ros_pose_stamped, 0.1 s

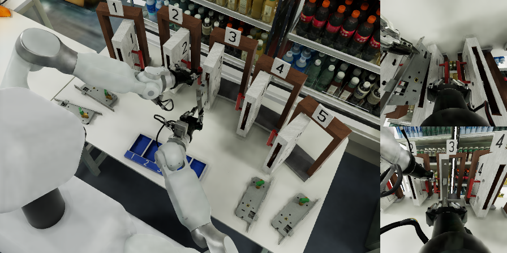R 621 -23 117, 94 13 -32, 14 -99 0, 20. L 742 49 167, 84 -21 -50, 24 97 0, 16. Camera -13 -343 1179, 44 25 -86, 50 -87 0
right_pose: {position: {x: 0.6206, y: -0.0226, z: 0.1168}, orientation: {x: -0.810, y: -0.056, z: -0.583, w: 0.039}}
right_gripper: {position: 0.0200}
left_pose: {position: {x: 0.7421, y: 0.0494, z: 0.1672}, orientation: {x: 0.105, y: 0.861, z: -0.060, w: 0.495}}
left_gripper: {position: 0.0162}

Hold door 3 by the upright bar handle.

right_pose: {position: {x: 0.6270, y: -0.0220, z: 0.1168}, orientation: {x: -0.815, y: -0.053, z: -0.576, w: 0.037}}
right_gripper: {position: 0.0000}
left_pose: {position: {x: 0.7421, y: 0.0494, z: 0.1672}, orientation: {x: 0.106, y: 0.860, z: -0.061, w: 0.495}}
left_gripper: {position: 0.0101}
